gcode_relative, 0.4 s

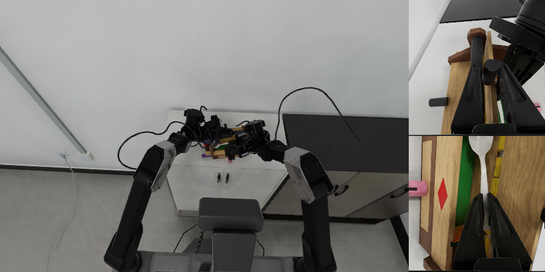R 457 -49 81, 49 58 -66, 68 22 70, 7. L 467 -41 143, 23 -94 -26, -96 -17 -22, 17. Camera -84 50 927, 56 2 -83, 3 -100 0

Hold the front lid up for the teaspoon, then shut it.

T1 G91 G1 X-0.1 Y0.3 Z-3.4 A0.0 B0.0 C0.0 S0.0
T2 G91 G1 X0.0 Y0.0 Z0.0 A0.0 B0.0 C0.0 S16.8
